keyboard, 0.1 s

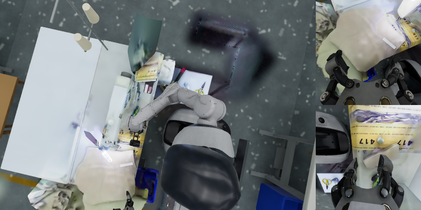R -164 1157 -142, -10 93 -35, -98 -4 18, 58. L -245 1025 -570, -65 60 46, 58 -1 82, 121. Camera 1221, 0 100 6, 100 0 0

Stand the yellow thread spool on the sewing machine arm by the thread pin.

R> a1 f2 s4 i2 q3 x6
